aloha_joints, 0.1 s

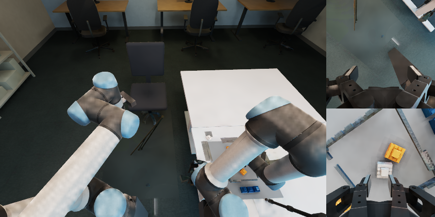R joints -236 -66 142 -165 -90 62, 314 -481 65, 0 1 -100, -88 47 0, 30. L joints -204 -118 116 -88 -91 18, 321 250 444, -1 -1 -100, -66 -75 2, 85. Camera -82 32 1067, 64 2 -76, 4 -100 0
[-3.557, -2.054, 2.023, -1.537, -1.589, 0.308, 1.00, -4.126, -1.156, 2.478, -2.887, -1.571, 1.075, 0.36]

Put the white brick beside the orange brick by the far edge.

[-3.557, -2.054, 2.023, -1.537, -1.589, 0.308, 1.00, -4.152, -1.162, 2.507, -2.918, -1.575, 1.108, 0.36]
